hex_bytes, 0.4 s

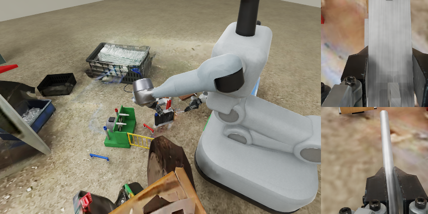R 203 1053 993, -79 58 -22, -27 0 96, 8. L 26 982 900, 53 82 21, 37 0 -93, 29. Camera 1090, 0 71 70, 100 0 0

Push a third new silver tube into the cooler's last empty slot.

8127798838A580B78FFBB800800800800800800FFF
